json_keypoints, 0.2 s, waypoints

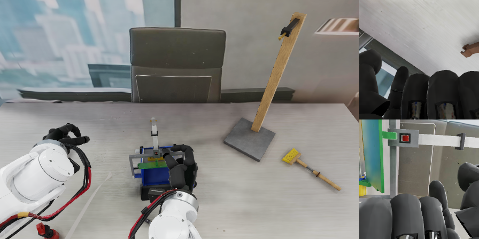R 453 4 188, 79 54 29, -59 55 59, 24, tips -17 -131 192, -8 -161 191, -19 -117 104, -8 -115 99, 5 -116 88. L 535 286 148, 62 -54 -57, 50 83 -24, 25, tips -18 139 199, -13 166 192, -13 122 113, 1 121 103, 13 122 90. Camera 90 -16 695, 69 -1 -73, -2 -100 0
{"right": {"points": [357.7, -60.4, 153.6, 465.6, -7.8, 175.6, 439.7, 16.3, 201.3], "thumb": [-17.3, -131.4, 191.6], "index": [-8.2, -160.6, 191.4], "middle": [-19.1, -117.4, 104.4], "ring": [-8.4, -115.4, 98.6], "little": [4.8, -116.2, 87.9]}, "left": {"points": [459.6, 350.6, 215.6, 545.9, 304.7, 142.4, 523.1, 267.0, 153.2], "thumb": [-18.5, 138.5, 199.1], "index": [-12.8, 166.1, 191.9], "middle": [-13.0, 121.9, 113.4], "ring": [1.2, 121.1, 102.7], "little": [13.2, 122.0, 90.4]}}

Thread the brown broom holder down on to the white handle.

{"right": {"points": [357.6, -60.3, 153.9, 466.1, -8.2, 175.1, 438.8, 17.3, 202.2], "thumb": [-16.5, -131.7, 191.3], "index": [-7.8, -159.9, 191.0], "ring": [-8.5, -115.4, 98.5]}, "left": {"points": [462.2, 360.9, 207.1, 549.6, 326.7, 128.6, 529.1, 284.6, 138.8]}}
